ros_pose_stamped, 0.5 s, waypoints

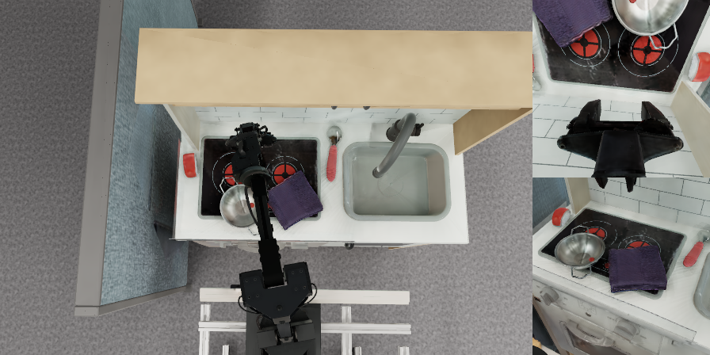R 380 86 180, 27 2 -96, -14 99 -2, 56. Camera 127 38 1120, 19 1 -98, 4 -100 -1
pose: {position: {x: 0.3797, y: 0.0857, z: 0.1799}, orientation: {x: -0.071, y: 0.988, z: -0.001, w: 0.136}}
gripper: {position: 0.0560}

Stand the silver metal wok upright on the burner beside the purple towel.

pose: {position: {x: 0.3222, y: 0.1172, z: 0.1615}, orientation: {x: -0.124, y: 0.983, z: -0.086, w: 0.100}}
gripper: {position: 0.0218}
